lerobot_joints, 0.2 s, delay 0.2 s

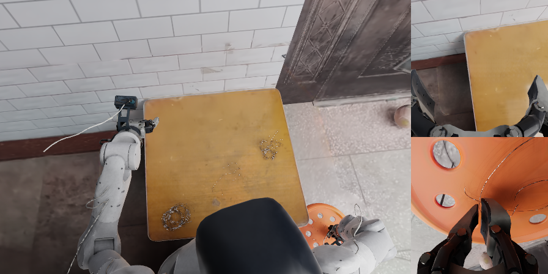R joints -64 -36 -23 -39 -115 -1 -16, 138 -546 -235, 0 0 -100, 79 62 0, 1. L joints 62 -61 -78 -112 58 15 -76, 560 251 358, 81 -11 -58, -14 -99 0, 126. Camera 45 56 1300, 40 -3 -91, -10 -99 -2
{"right_j1.pos": -64.5, "right_j2.pos": -35.7, "right_j3.pos": -23.3, "right_j4.pos": -38.9, "right_j5.pos": -114.9, "right_j6.pos": -1.2, "right_j7.pos": -16.3, "right_grip.pos": 1, "left_j1.pos": 62.1, "left_j2.pos": -61.3, "left_j3.pos": -77.7, "left_j4.pos": -111.7, "left_j5.pos": 57.8, "left_j6.pos": 14.7, "left_j7.pos": -76.2, "left_grip.pos": 100}

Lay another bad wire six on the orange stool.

{"right_j1.pos": -64.5, "right_j2.pos": -35.8, "right_j3.pos": -23.3, "right_j4.pos": -38.9, "right_j5.pos": -115.1, "right_j6.pos": -1.1, "right_j7.pos": -16.3, "right_grip.pos": 12, "left_j1.pos": 62.1, "left_j2.pos": -61.3, "left_j3.pos": -77.7, "left_j4.pos": -111.7, "left_j5.pos": 57.8, "left_j6.pos": 14.7, "left_j7.pos": -76.2, "left_grip.pos": 100}
